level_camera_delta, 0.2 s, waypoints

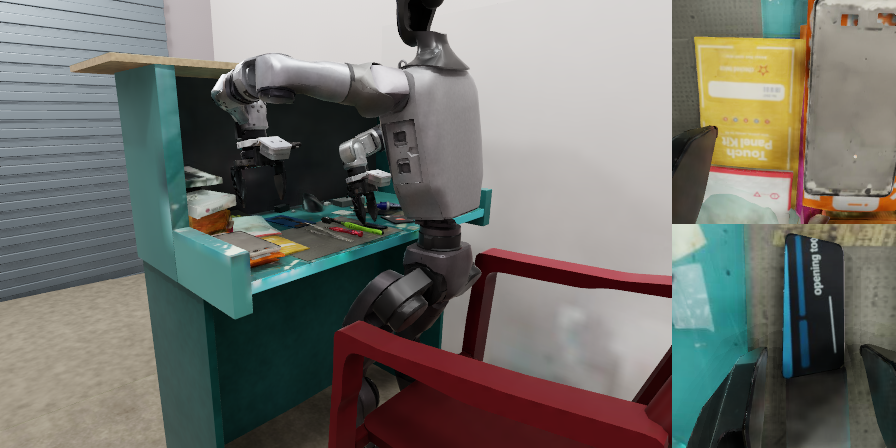R 82 254 1024, 24 95 -22, -69 0 -73, 39. L -144 158 809, 12 98 -14, -74 0 -67, 81. Camera 276, 0 25 97, 100 0 0

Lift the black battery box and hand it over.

R515466505508507508516 L500500500500500500501
